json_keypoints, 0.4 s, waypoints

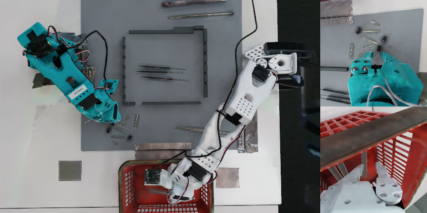R -320 -38 42, -50 30 -82, -85 4 53, 17. L -142 103 21, -24 -17 -96, -2 98 -17, 16. Camera -117 -19 865, 1 2 -100, 5 -100 -2
{"right": {"points": [-260.6, -74.2, 139.6, -304.4, -39.1, 31.9, -335.8, -37.7, 51.5]}, "left": {"points": [-113.5, 123.9, 135.8, -142.7, 120.9, 18.1, -141.9, 85.5, 24.3]}}

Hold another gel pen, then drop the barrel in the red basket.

{"right": {"points": [-263.5, -78.1, 138.4, -306.6, -43.7, 30.1, -339.6, -42.6, 50.6]}, "left": {"points": [-113.6, 126.1, 135.5, -142.9, 123.2, 17.8, -142.0, 87.7, 23.9]}}
